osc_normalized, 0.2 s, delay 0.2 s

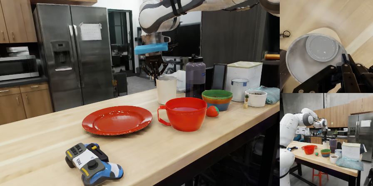R 685 68 107, -6 -6 -100, 76 64 -9, 4. Camera 35 615 298, 79 -55 -28, -58 -81 -5

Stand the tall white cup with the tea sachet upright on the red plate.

[0.000, 0.001, 0.017, 0.000, 0.000, 0.000, 1.00]
